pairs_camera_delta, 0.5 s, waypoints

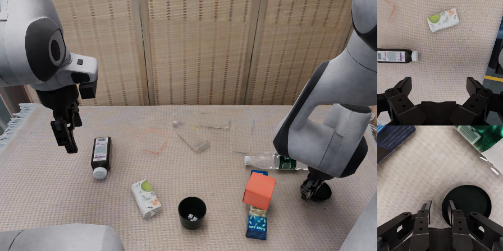R 359 201 826, -1 75 66, 76 -42 49, 26. L -265 25 649, 0 76 66, 18 64 -74, 85. Camera 725, 0 -75 -66

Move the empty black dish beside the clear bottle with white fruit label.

R: position x=+7 y=+2 z=+3 rotation rx=-0.6 ry=+0.4 rz=-0.8 grip=-3 | L: position x=+0 y=+0 z=+0 rotation rx=-0.1 ry=+0.0 rz=+0.0
